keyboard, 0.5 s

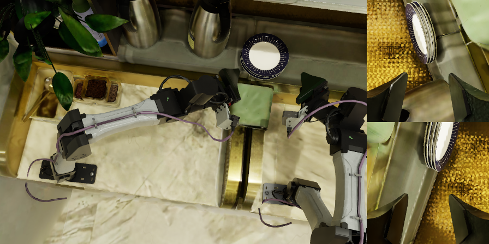R 365 851 332, -52 46 72, -26 -89 38, 61. L 147 845 348, 82 42 38, -39 91 -17, 61. Camera 1087, 0 97 24, 100 0 0

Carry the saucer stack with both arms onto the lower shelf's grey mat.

esc
